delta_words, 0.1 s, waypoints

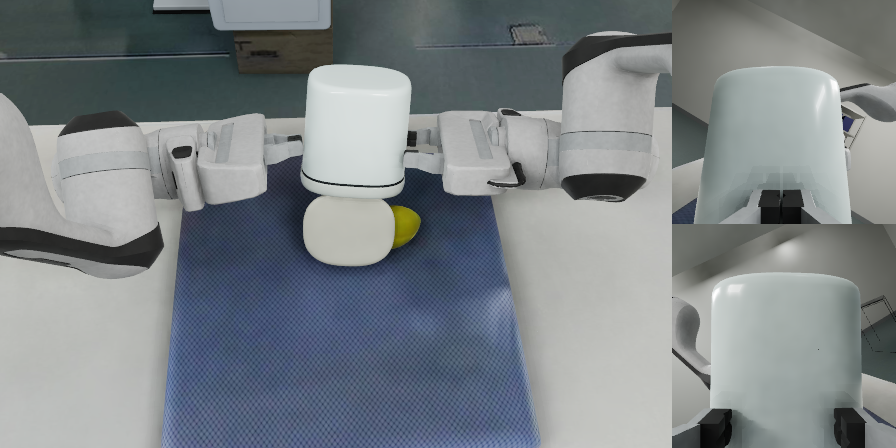R 94 701 591, -100 1 7, 7 49 87, 58. L -52 694 590, 99 -8 13, 7 -49 -87, 1. Camera 874, 0 83 56, 100 0 0

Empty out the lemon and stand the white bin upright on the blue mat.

R left 27 up 16 away 4 tipnear 8 ccw 1 tipleft 3 open 1 L right 26 up 13 away 1 tipnear 9 cw 2 tipright 3 close 1
